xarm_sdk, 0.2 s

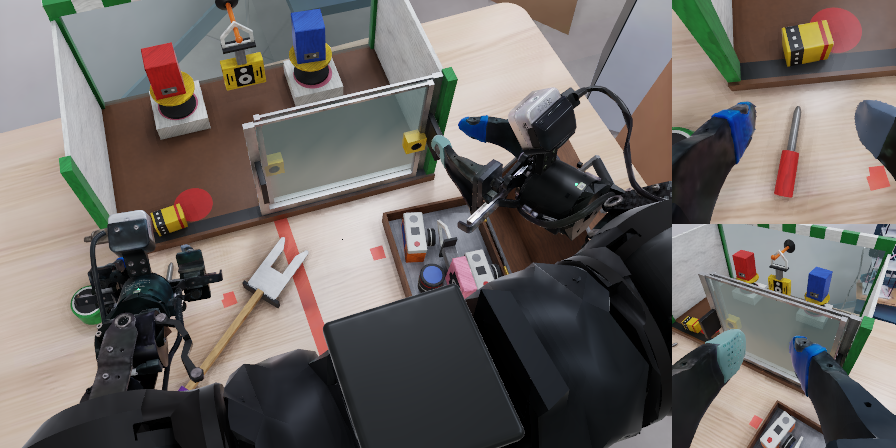R 267 -174 280, 89 40 -21, 41 -91 0, 32. L 345 165 78, 78 -12 -61, -15 -99 0, 61. Camera -51 66 787, 45 -16 -88, -34 -94 0
right.set_servo_cartesian([267.4, -173.8, 279.8, -179.9, -78.0, 24.2])
right.set_gripper_position(290)
left.set_servo_cartesian([344.7, 165.2, 78.0, 179.7, -52.1, -8.1])
left.set_gripper_position(561)

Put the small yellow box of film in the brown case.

right.set_servo_cartesian([267.4, -173.8, 279.7, -180.1, -78.0, 24.4])
right.set_gripper_position(296)
left.set_servo_cartesian([369.5, 157.5, 78.6, 179.6, -51.6, -3.0])
left.set_gripper_position(566)
